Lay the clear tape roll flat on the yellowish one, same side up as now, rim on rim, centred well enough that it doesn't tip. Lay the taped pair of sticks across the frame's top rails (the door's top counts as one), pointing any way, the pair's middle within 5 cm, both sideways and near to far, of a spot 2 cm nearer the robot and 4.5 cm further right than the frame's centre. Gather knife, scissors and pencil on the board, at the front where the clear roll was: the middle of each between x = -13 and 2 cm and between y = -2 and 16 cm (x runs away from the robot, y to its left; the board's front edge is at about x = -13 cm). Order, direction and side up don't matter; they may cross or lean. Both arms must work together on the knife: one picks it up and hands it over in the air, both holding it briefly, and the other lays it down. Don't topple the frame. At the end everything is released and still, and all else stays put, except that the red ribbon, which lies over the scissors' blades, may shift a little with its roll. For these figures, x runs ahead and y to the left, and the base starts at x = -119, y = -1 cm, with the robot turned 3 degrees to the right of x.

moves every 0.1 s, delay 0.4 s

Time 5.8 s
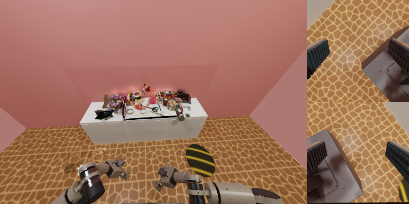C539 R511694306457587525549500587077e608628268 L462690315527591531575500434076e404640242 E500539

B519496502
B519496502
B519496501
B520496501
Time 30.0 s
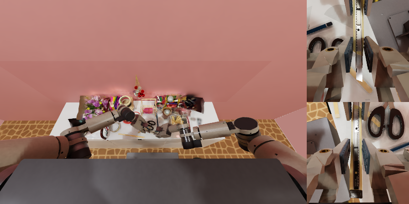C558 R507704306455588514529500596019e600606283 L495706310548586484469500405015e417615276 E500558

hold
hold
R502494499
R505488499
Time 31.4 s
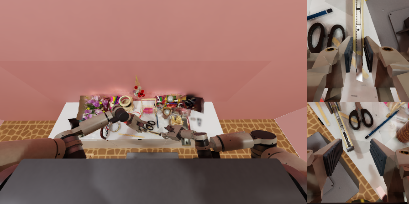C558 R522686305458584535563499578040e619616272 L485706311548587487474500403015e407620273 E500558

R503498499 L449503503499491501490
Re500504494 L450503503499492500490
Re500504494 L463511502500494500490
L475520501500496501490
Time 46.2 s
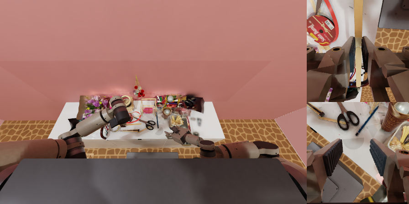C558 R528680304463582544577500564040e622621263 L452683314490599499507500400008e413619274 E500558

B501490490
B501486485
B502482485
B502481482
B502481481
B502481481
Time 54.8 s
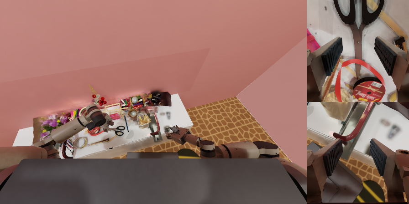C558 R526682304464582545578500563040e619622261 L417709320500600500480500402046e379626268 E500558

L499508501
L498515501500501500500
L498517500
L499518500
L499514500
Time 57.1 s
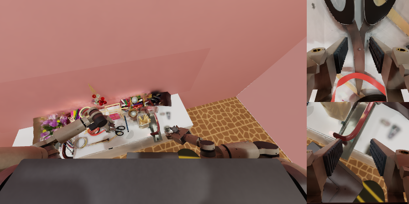C558 R526682304464582545578500563040e619622261 L419718320504600498478499402030e381626268 E500558

L507473487500486501490
L479485490501483501490
L456498493501481501490
L450502492499481502490
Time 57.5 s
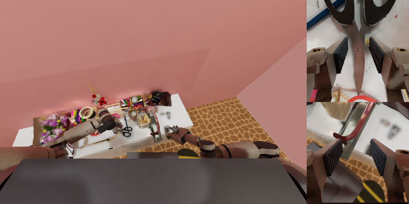C558 R526682304464582545578500562040e619622261 L434716316504600499481499402031e389628268 E500558

L450502493500481501490
L457507494500484501490
L465511495499488502490
L482514497500494501490
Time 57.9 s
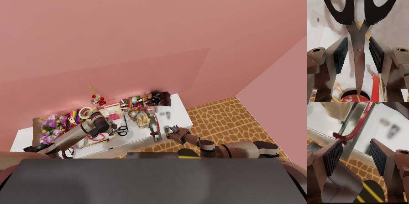C558 R526682304464582545578500563040e619622261 L422711312502600500508500400031e383631260 E500558

L497516499
L499512499
L499508499
L500504499500499500514
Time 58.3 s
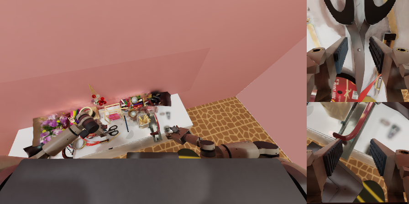C558 R526682304464582545578500563040e619622261 L405714311501600500529500404031e375631254 E500558

L500501499499499500511
L500501499499500500508
hold
hold
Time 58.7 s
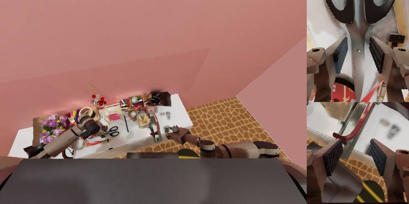C558 R526682304464582545578500563040e619622261 L405719311501600501530501404031e375631253 E500558

hold
hold
hold
hold
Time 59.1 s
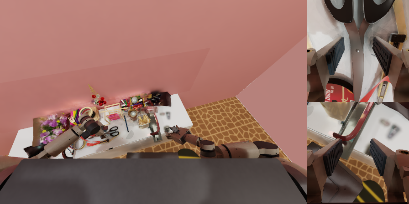C558 R526682304464582545578500563040e619622261 L405719311501600500530500405041e375631254 E500558

hold
L500492500
L500485500
L509481500500508500495
L517477501500517500495
L523486502501522500500
L526497502501525500500
L526499502500526500500
L526499503500526500500
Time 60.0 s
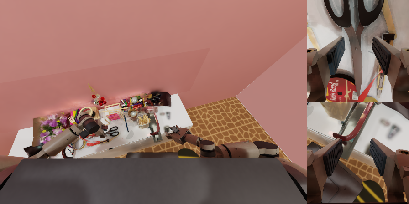C558 R526682304464582545578500563040e619622261 L408712310500600500521500402038e375631255 E500558

L526499504500525500500
L526499506500526500500
L525500508500526501500
L524501510500525501500e522497513
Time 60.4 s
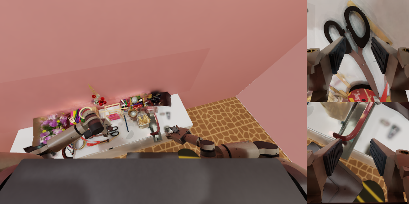C558 R526682304464582545578500563040e619622261 L419710311501600500481500402036e377629262 E500558

L524501512500526500500e524497510
L524501512500525499500
L523501513500525500500
L522502513500525500500e526494511
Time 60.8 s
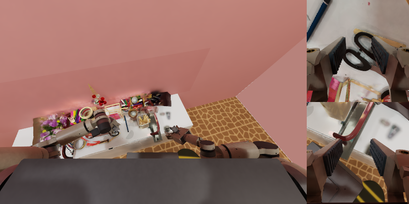C558 R526682304464582545578500563040e619622261 L430710313500600500443500418036e383626270 E500558

L518502511501520500500e525497503
L517501508500515500500
L510500506500511500500
L506500504500506500500e512501497
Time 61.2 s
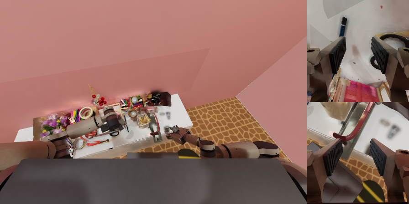C558 R526682304464582545578500563040e619622261 L441710318500600500415500447036e393623276 E500558

L503501502e510503495
L502500499
hold
hold
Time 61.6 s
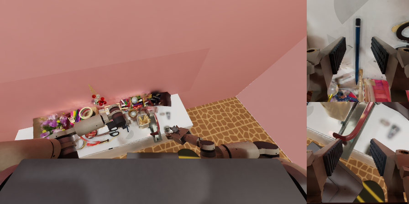C558 R526682304464582545578500563040e619622261 L446711322500600500406500467036e400621278 E500558

hold
L499508499500500500482
L499515499500500500482
L499515499500500500488
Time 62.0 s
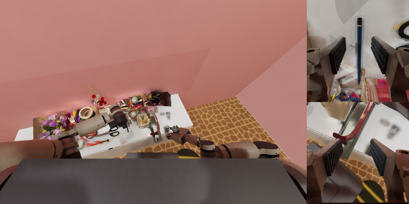C558 R526682304464582545578500563040e619622261 L447711322500600500405500468036e402622277 E500558

L499514499
L499512499e509502495
L500510500e509502495
L501506499500500500488
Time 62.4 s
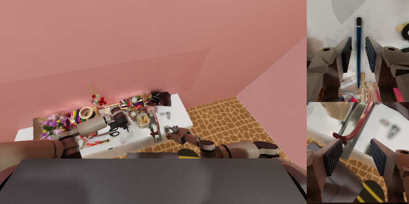C558 R526682304464582545578500563040e619622261 L447715322500600500405500468019e403622276 E500558

L500501500500500500488
L501500499500500500494
hold
hold
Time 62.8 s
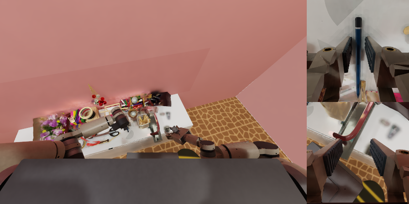C558 R526682304464582545578500563040e619622261 L447720322500600500405500468015e406622275 E500558

hold
hold
hold
hold
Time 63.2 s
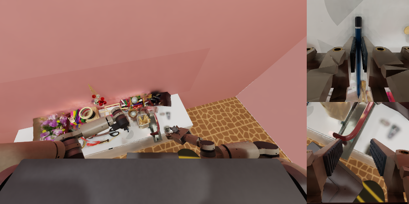C558 R526682304464582545578500563040e619622261 L447720322500600501405500468007e405623275 E500558

hold
L500493499500500500495
L501486498500500500495
L507481484500500500495
L511477470500500500507
L516485459
L518493453e508519461
L508496458500491499500e508518457
L498497465499481499500
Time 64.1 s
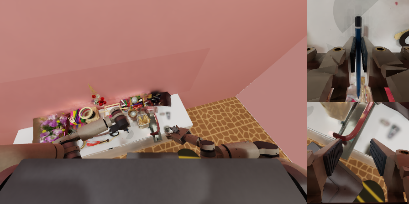C558 R526682304464582545578500563040e619622261 L448714318499600500405500468007e404624272 E500558

L489498478499477500500
L484499490500475500500
L482500494500475500500
L482501495500475500500
